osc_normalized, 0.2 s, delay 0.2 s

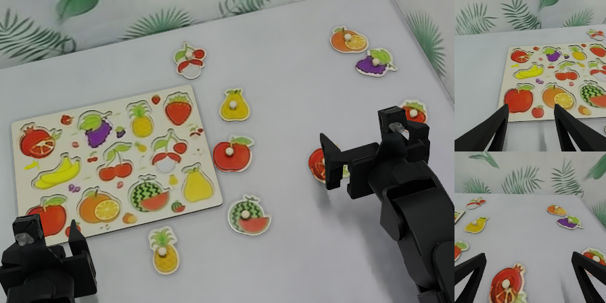R 449 -238 81, 94 -1 -34, 0 -100 3, 99. L 430 203 71, 90 -7 -43, -9 -100 -3, 52. Camera 118 59 759, 46 -14 -88, -29 -96 0

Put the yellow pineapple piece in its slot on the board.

[0.000, 0.000, 0.000, 0.000, 0.000, 0.000, -0.98, -0.074, -0.088, -0.013, 0.020, 0.080, -0.076, 0.01]
